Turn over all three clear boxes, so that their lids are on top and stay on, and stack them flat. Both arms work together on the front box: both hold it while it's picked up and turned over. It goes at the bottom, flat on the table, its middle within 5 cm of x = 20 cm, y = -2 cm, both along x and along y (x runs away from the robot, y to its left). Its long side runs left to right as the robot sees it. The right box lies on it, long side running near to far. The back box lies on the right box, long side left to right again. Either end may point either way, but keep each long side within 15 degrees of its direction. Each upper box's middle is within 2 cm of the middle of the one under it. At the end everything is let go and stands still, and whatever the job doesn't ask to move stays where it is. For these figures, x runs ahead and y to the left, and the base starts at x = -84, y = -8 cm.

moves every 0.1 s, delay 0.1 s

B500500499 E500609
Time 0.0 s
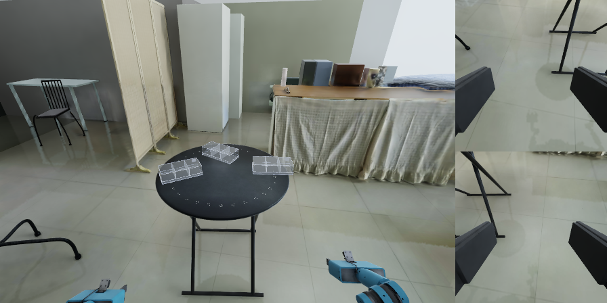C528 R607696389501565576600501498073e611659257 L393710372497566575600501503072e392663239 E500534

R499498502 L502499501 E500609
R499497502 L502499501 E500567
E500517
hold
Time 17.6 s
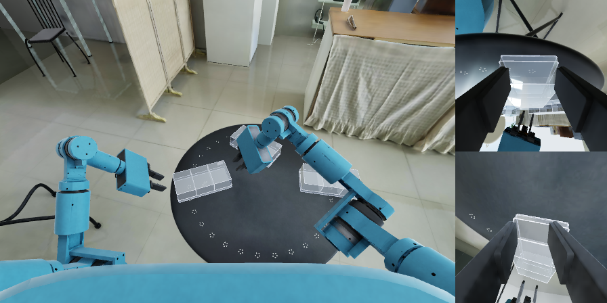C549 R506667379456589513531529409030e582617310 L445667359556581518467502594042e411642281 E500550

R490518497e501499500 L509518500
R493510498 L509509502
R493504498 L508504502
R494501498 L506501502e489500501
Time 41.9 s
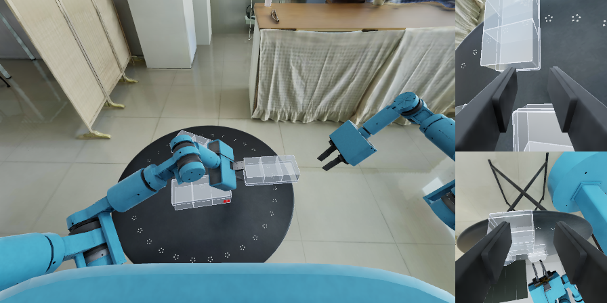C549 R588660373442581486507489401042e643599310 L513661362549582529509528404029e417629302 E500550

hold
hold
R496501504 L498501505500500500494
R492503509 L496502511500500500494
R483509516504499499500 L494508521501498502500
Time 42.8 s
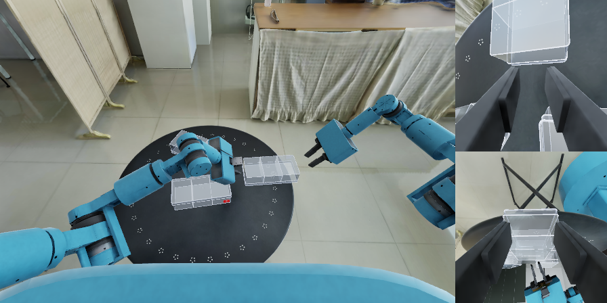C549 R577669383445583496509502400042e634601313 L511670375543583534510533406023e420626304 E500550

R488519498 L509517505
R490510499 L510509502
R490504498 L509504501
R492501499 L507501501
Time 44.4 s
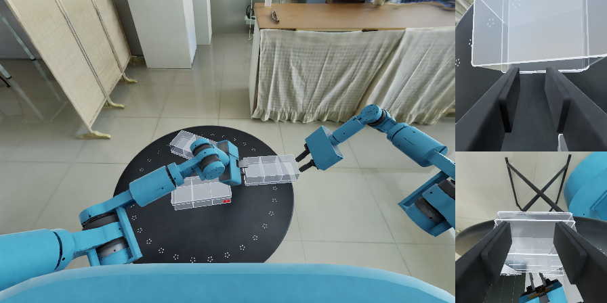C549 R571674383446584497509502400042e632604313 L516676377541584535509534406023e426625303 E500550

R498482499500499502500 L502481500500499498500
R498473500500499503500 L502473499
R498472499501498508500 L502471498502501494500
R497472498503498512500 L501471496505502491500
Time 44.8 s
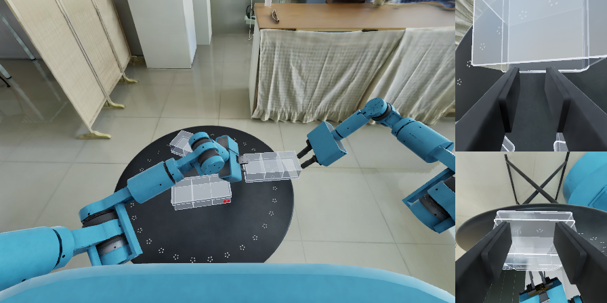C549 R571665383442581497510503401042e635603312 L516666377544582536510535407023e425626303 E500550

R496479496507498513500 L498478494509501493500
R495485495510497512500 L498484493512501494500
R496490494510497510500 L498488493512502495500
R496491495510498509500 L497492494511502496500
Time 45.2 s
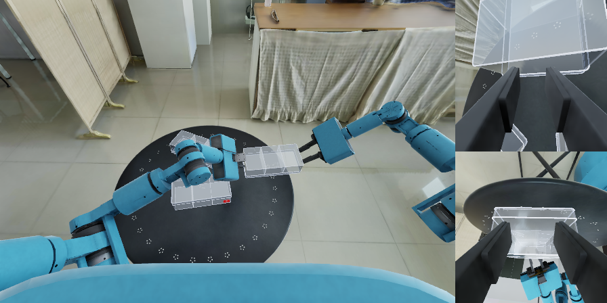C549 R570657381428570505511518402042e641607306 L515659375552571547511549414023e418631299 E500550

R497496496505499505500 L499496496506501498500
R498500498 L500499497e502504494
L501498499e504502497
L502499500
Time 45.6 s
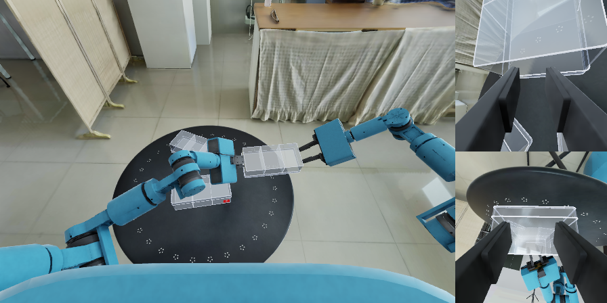C549 R569656381425566507511523403042e644610303 L514658374554568550511554416023e416635296 E500550

L502499500
L502498500
R499499499 L502498499
L501499499
hold
L502498500
L502498500
hold
R497496498503499502500 L500495498503500499500
R496493497506499504500 L500492497506501498500
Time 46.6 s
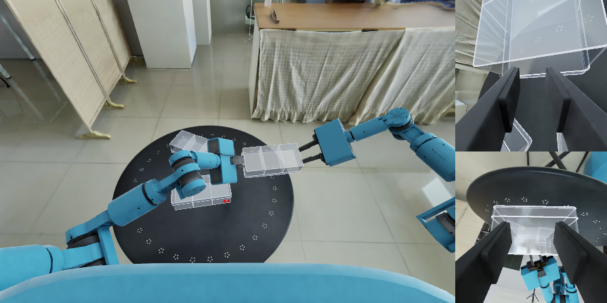C549 R569655381425565508511525404042e644611301 L514657374553567552511555417023e415636294 E500550

R494488495510497508500 L498488495511502497500
R492485493513496511500 L496484493515503497500e492520474
R491485492514496511500 L494484491516504497500e491521469
R491486491514495511500 L494485491515504497500
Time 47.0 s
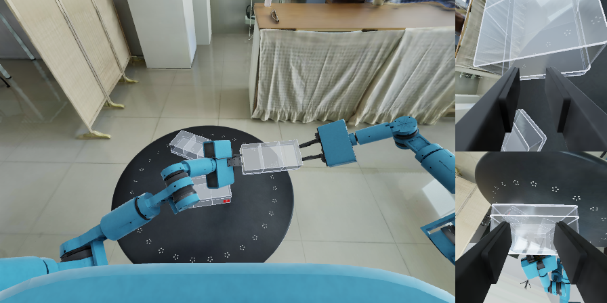C549 R566650379416553515511544411042e647617295 L512651372558553562509571430023e411642286 E500550

R490486491514495511500 L492487491516505498500
R488487490514495511500 L491488491516505498500e484515472
R487489489514494511500 L490489491516506498500e485515470
R487489490515494510500 L490490490516506498500
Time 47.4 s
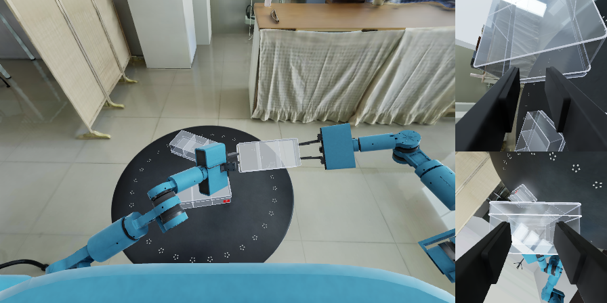C549 R562644375408534518509564424042e645624288 L509645369565535567507586449023e404648276 E500550

R487490490514494509500 L490493491514505499500
R488492491512494508500 L491493492513505500500
R490494494509495506500 L494495494510504500500
R490495493509495505500 L493496494510505500500
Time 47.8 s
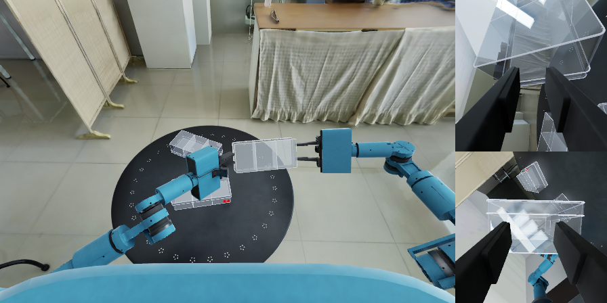C549 R558640372403521515507578438042e641629286 L505641366570522568504594466023e396650269 E500550

R489494492512494506500 L492494493513506500500
R491495493509495505500 L493497495510504500500e488502490
R491496493509495505500 L493497495510505500500
R489495492513494506500 L491495494514507500500
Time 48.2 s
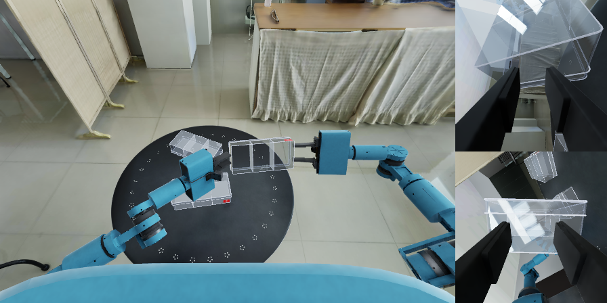C549 R555638369401511510505588452042e637631287 L502639363576510565502599483023e389650267 E500550

R491496494509495504500 L492498496510505501500
R490497493508495503500 L492498497509505501500
R489497492513493504500 L492497494513507501500
R491498494509495503500 L493499496510505501500
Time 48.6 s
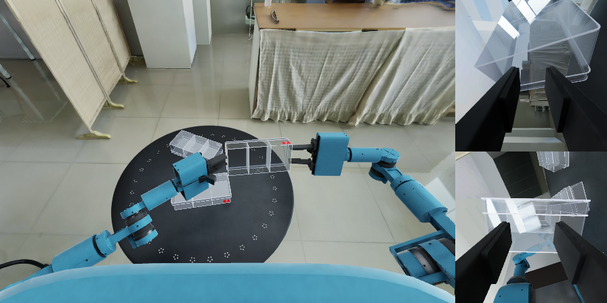C549 R551637365400504503503595469042e632632288 L499638361581500558500600500023e382649266 E500550

R490498494509496503500 L493499497510505501500
R489498491514494503500 L491498496514508502500
R491498494509495502500 L493500497509506502500
R491498495509495502500 L494500498510506502500
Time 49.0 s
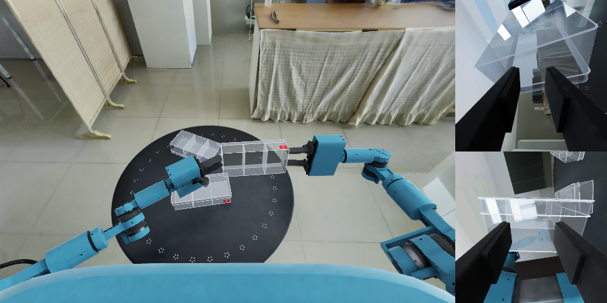C549 R548637363400500496501599483042e628632291 L496637360586494550499599515023e376646269 E500550

R490500492513494502500 L492499497514510502500
R489500491514494501500 L490500497515511503500
R489499491514494500500 L490500498514511504500
R489499491514495500500 L491500499514512505500
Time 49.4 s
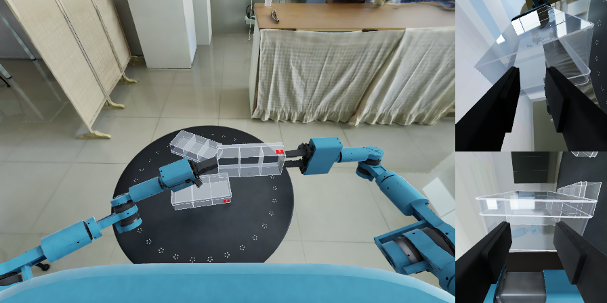C549 R544637359401501488500600504042e625630294 L492637358593488534499594535023e371640277 E500550

R489500491513495500500 L491500500514513505500
R490500491513495499500e502496503 L492500500514513505500
R490499491513496498500e504497501 L492499501514512505500
R491500490512497497500 L492499501513512506500
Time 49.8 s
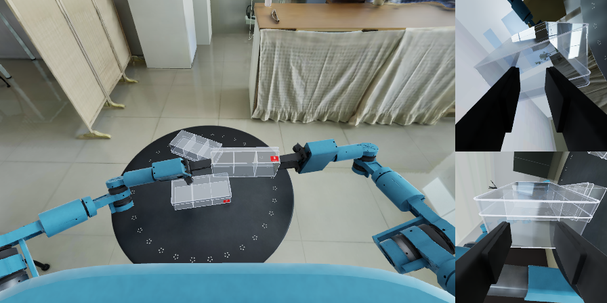C549 R540637356402505482501597524042e624630295 L488638357599491512501584554023e368631289 E500550

R491499491512497497500 L493499501513513506500
R491500491512497496500 L493499502513513506500e512481526
R490499491512497496500 L494500502512513507500e515483524
R491499491512498496500 L494498502513512506500
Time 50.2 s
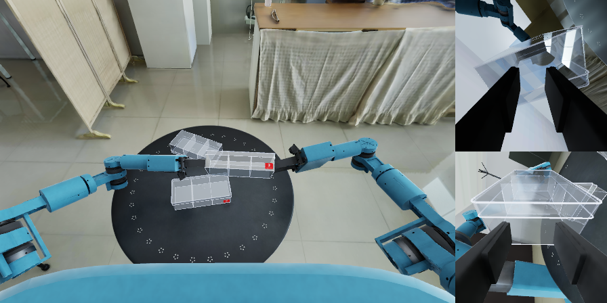C549 R536637352403515479505591541042e626630294 L484638358600500492505573568023e371622301 E500550

R491499491512499496500 L493498502513512506500
R491499491511499495500 L493498501513513506500
R491499491511499494500 L494498502513512506500
R490499491511499493500 L494498503514512507500e518478521
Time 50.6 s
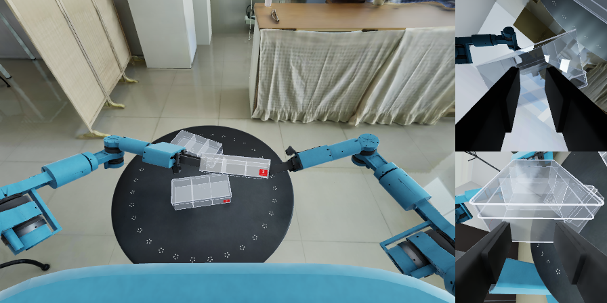C549 R533637348405526481511582556042e628630292 L481638358596513475513560579023e376612311 E500550

R490500491511500493500 L493498503514512507500e520478519
R491499490511500493500 L494496504514511505500
R491499490511501492500 L494497503514511505500
R490499490511502492500 L495497503514511505500
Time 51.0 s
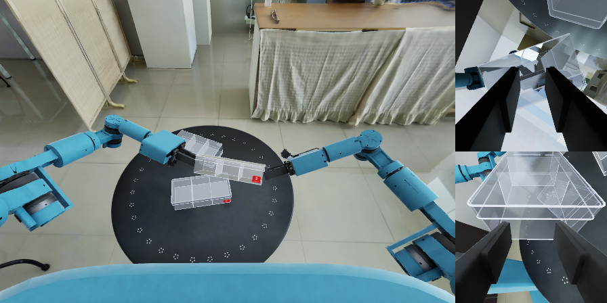C549 R529637344409539487520570569042e631630291 L477639359588529463522544587023e382602319 E500550

R490499490510502492500 L495497503514511505500
R493499494506501495500 L498498502509507503500
R493499495506501495500e508493503 L498498502509506502500e509494504
R491499492508503492500e509492504 L496499502513509502500e509492504
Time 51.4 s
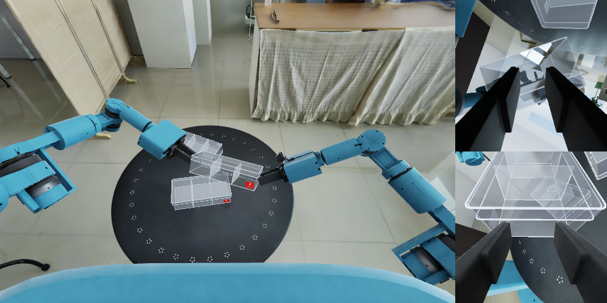C549 R525638341413549494529560575042e634629291 L474639360581541458531531590023e386594324 E500550

R494499494507502494500 L498497501510507501500
R493498494507502495500 L498497502509506501500
R490499492508504492500 L497499503513508502500
R492498494506503494500 L498498502510506502500
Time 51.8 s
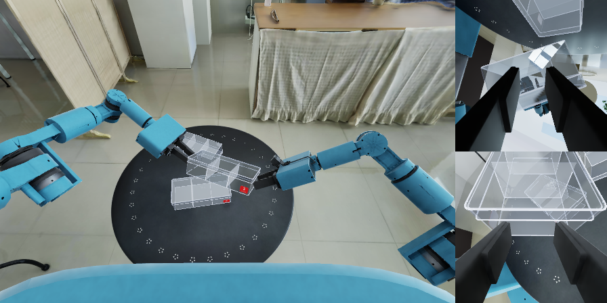C549 R522638337419559504538548579042e636626293 L473638362575551457540517590023e388591325 E500550

R493498494507504494500 L498498502510506500500
R491498493508505491500 L498498503513508500500
R492498494506503493500 L499498502510506501500
R491498495507504493500 L499499503510506500500e503501500
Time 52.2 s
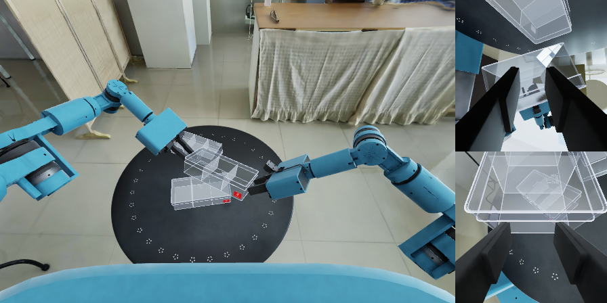C549 R519638335426566514547536580042e634623297 L472637363570558459548504588023e388587326 E500550

R490499493508506491500 L499500504513508499500e503502499
R491498495506505494500 L501498503510506498500
R490499495506505493500 L501499503510506498500
R489500493508507490500 L501501504514508498500
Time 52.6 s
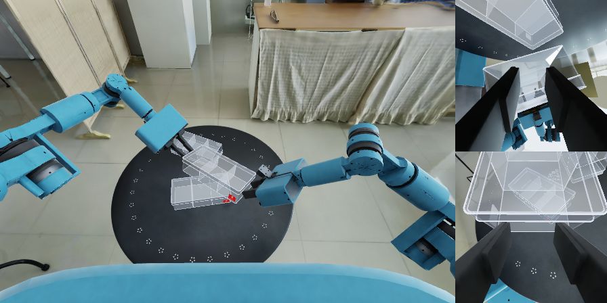C549 R516639332437573526558521579042e627621302 L471637365567564463556489582023e388587326 E500550

R490498495506505493500 L500501503510506498500
R490499495504505494500 L501502503508506499500
R490502494505508492500 L502504505511508499500
R488502494505507493500e459502505 L503503504511507499500
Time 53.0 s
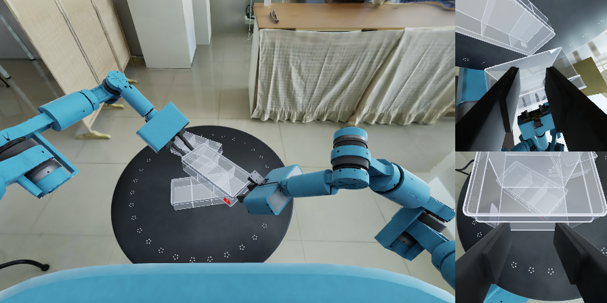C549 R513640330450578539567507574042e614619307 L471639368565569467564475573023e388586327 E500550

R488503495502507494500e461504501 L504505504509507500500
R488506494500509495500 L504507505508508501500
R488507494500509495500 L505507505508507501500
R491505496501506496500 L504505503506505500500e509502500
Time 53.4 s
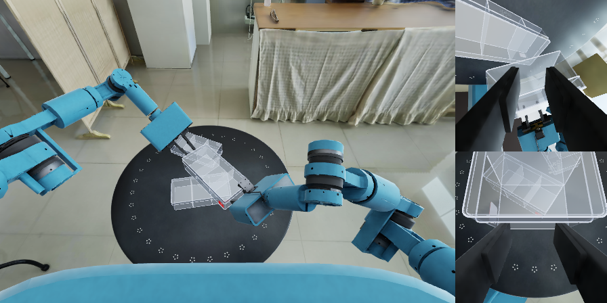C549 R509643327463581545576499565042e599620309 L472642370560574470571467563023e391585328 E500550

R492505497499506498500 L505506503505505502500e513500501
R492508498497508498500 L508508505506507503500
R491509498497509498500e481490505 L508509505507507504500
R491509498498508498500e484487508 L507508505506506504500
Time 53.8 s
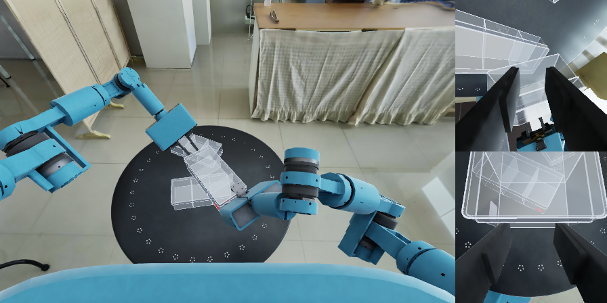C549 R506646326472584546583498555042e590619308 L474645373554579473577466554023e396583328 E500550

R494508499499506498500 L506508504506505503500
R495507499498506499500 L506507502506504502500
R495507500498505499500 L505507501505504502500
R495506500499504500500e494491506 L505507501504504502500e510504499
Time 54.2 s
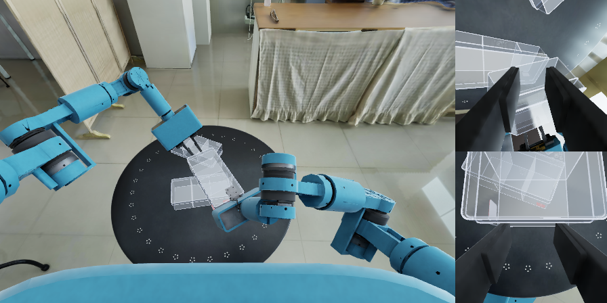C549 R504650325478586546588497548042e584616310 L476649375549584477581466547023e400582329 E500550

R496506500499504500500e496488508 L505505501504504502500e509505499
R497504501499503499500 L505504500504503501500
R497504501499503499500 L504505500503503501500
R498502501 L502503500
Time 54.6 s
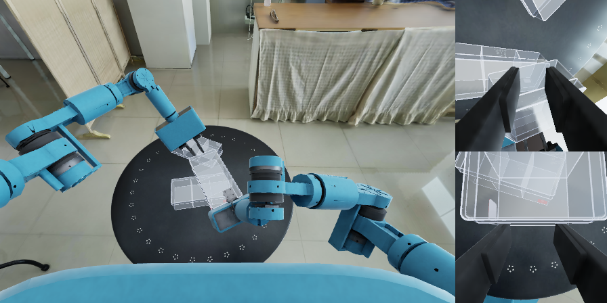C549 R502652325481587545590497543042e582614311 L477651376546586480584466542023e402583329 E500550

R498502500500502500500 L502502499502502501500
R498503500500502500500e498493504 L503503499502502501500
R498504501499502500500e498491506 L503504499502502500500
R498502502 L503503500
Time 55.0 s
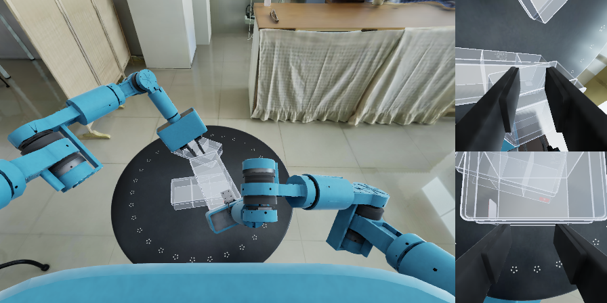C549 R501654324482588545591498540042e580614311 L478652377544588481585465540023e403583329 E500550

R498502501500501500500 L502503499501502501500
R498502501500502500500 L502503499
R499502501 L502502499502502500500e503506498
R499501501 L502502499e501507498
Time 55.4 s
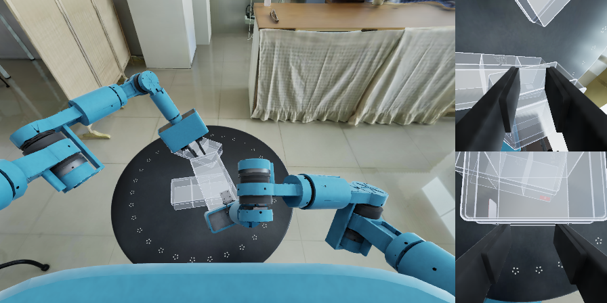C549 R501655324483588545592498539042e580613311 L478654377543589483586466538023e404584329 E500550

R499501501500501500500e498495503 L503502499
R499502501e498494503 L502502499501502500500
R499501502500501499500 L502501498
R499501502 L502501498501502500500
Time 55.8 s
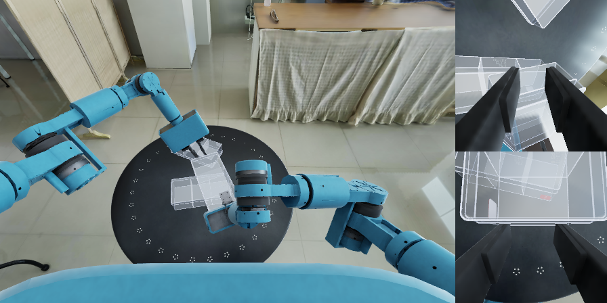C549 R501656324484588544593498537042e579612312 L479654377543589483586465537023e404585328 E500550

R498501501500501500500 L502502499
R499501501 L502502499501501501500
R499502501500501500500 L502502499
R499502501 L502502499501502500500
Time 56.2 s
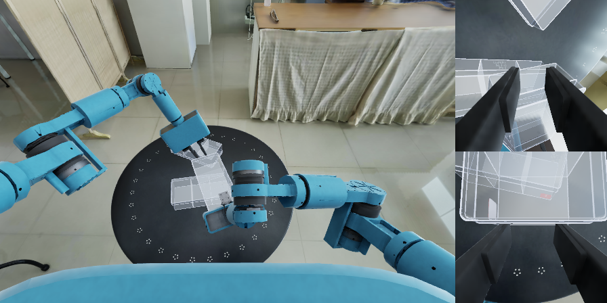C549 R500657324485588544593498536042e578612311 L479655378542590485587466536023e404585328 E500550

R499501501500501500500 L502502499
L501501499
L501500498
L501500498
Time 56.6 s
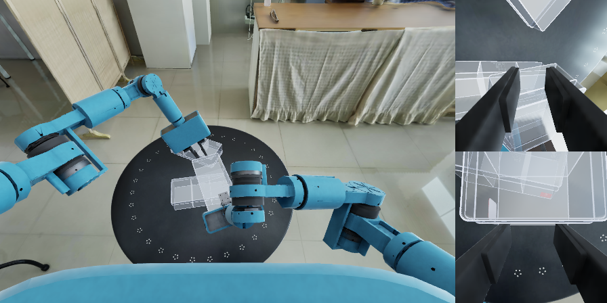C549 R500657324486589544594498535042e577612311 L479656378541590485587466535023e405585328 E500550

L501500498
L501500498
L501500498
hold
L501499498
L501499498
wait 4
R495500502 L496500500
R490500503 L492500501
R480499506500502500500 L484500504501503500500
R472500507500503500500 L478501506501504500500
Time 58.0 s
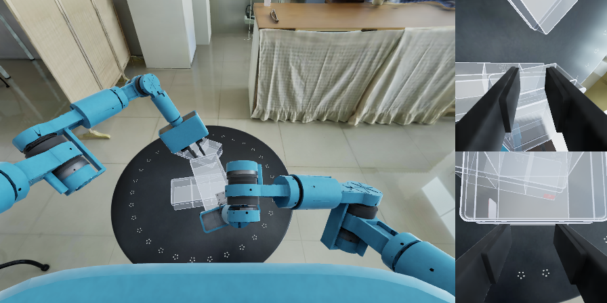C549 R496658325487589544594497534042e573611310 L475656379541590485588466533023e403585328 E500550

R472501506501504500500 L480502505500504500500
R475502505501504500500 L484503505499505500500
R483504502500503500500e483490499 L490505504500504500500
R490506501500503500500e490491501 L496505502500503500500
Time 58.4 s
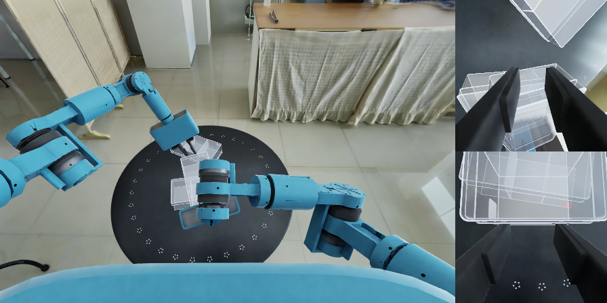C549 R485659327489589545596498529042e565609308 L468658381540590483590466529023e403583329 E500550

R496506502 L499507500
R499506501 L501507499
R500505501 L501506499
R500505501 L501505499
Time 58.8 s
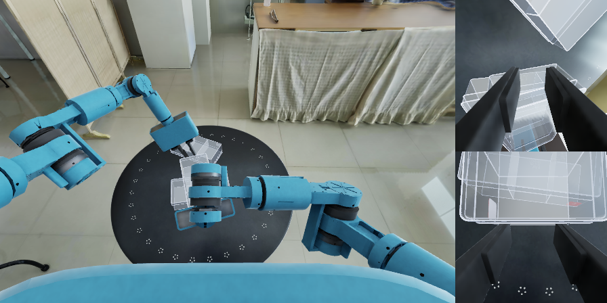C549 R484662327489589545596498528042e563608308 L468660382540590482590466528023e404582329 E500550

R500502501 L501502498
Re501496503
hold
hold
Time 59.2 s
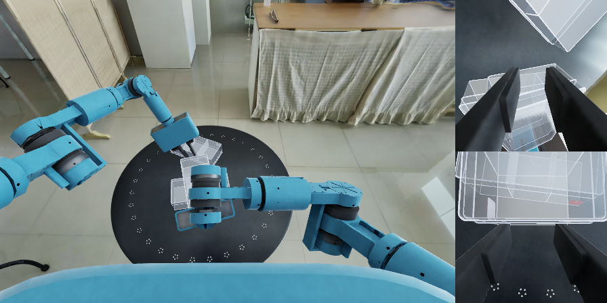C549 R484662327489589545596498527042e563608308 L468661382540590482590466527023e405582329 E500550

hold
hold
R503500494 L498500507504501501500
R505499486 L495499516508501502500
R509497490 L496499510506500501500
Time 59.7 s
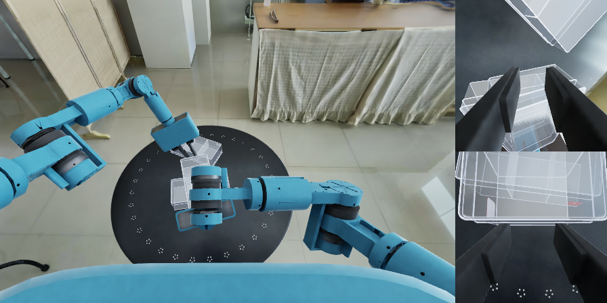C549 R485662325489588546596498527042e564608309 L469660384539591486591465524023e404583329 E500550

R512496496 L496498501
R526491501 L492497498
R538487503 L489494498
R544485516499497501500 L481494503500497501492
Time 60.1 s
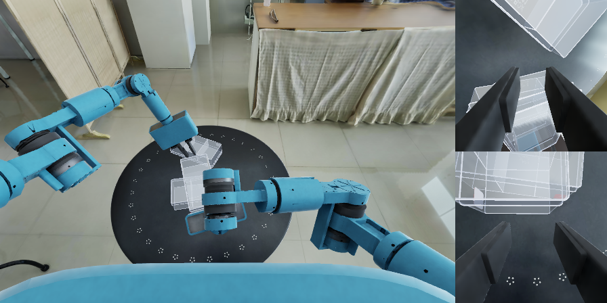C549 R495658325489588546596497528042e573608312 L465659384538592488591465523023e399584329 E500550

R546485527498494502500 L475494509501495501492
R533490540498489503500 L472496518502491501500
R518495547497484504500e551505502 L471498524503487500500
R507500552499484503500e536510496 L473500526503485499500
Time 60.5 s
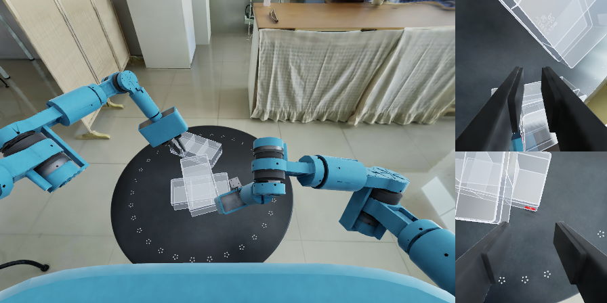C549 R508653340477589540589502546042e593607317 L454657390539592495587465534016e392584328 E500550

R498505551500485504500 L474502527503484498500
R493506550503484503500 L476503527502483496500
R491506551506484503500e506504497 L476503527502482495500
R489507548508483502500e500509495 L478503525502480494500
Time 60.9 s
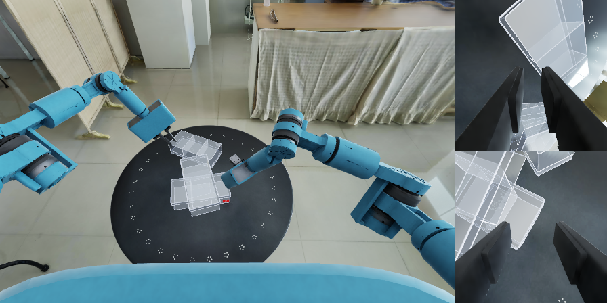C549 R505656362463586536574503567042e602609317 L444658403543590509574459553016e384586326 E500550

R488509544508482502500 L479504523502480493500
R490509542510481502500 L480505521502479492500
R493507541511481501500 L482504519502478492500
R498506536510485501500e494504497 L483504514501482493500
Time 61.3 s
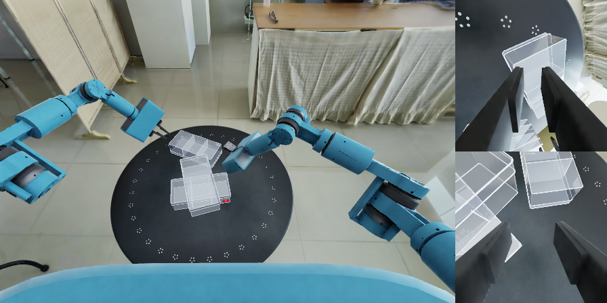C549 R500659380450579536550493586042e602610316 L436659412547584527548450572016e376592322 E500550

R503504532508488501500e494506496 L485503511501486494500
R504504520504493501500 L489502507501492496500
R506501513 L493502502500497498500
R503500506 L497501501
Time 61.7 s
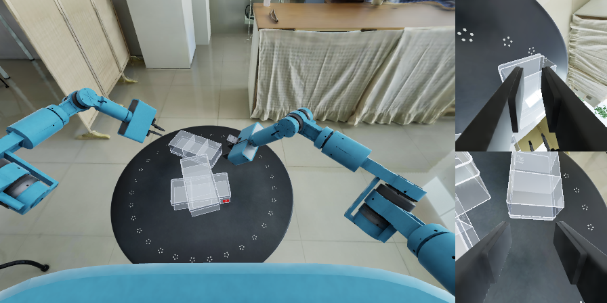C549 R501661390445575536540487591042e600611315 L432660415548581534535446577016e371596318 E500550

R501499502 L499500500
hold
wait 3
R498505501 L501504502
R495509503 L503508503
